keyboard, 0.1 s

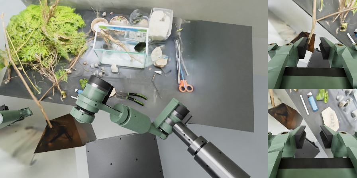R -188 685 65, -20 97 16, 65 1 76, 33. L -482 680 17, -9 98 15, 87 1 50, 28. Camera 825, 0 98 20, 100 0 0

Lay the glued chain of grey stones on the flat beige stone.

esc
